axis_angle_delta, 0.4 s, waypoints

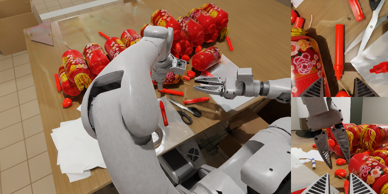R 343 -191 142, 75 63 -21, 64 -77 0, 31. L 464 -88 100, 16 -24 -96, -66 69 -29, 49. Camera 55 287 749, 48 -33 -81, -56 -83 0

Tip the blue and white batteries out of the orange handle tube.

right position: 0.0 0.0 0.0; rotation: 0.64 -0.66 -0.39 0.1; gripper: 3.2
left position: -0.3 -0.1 0.8; rotation: -0.62 -0.03 -0.79 0.4; gripper: 5.0
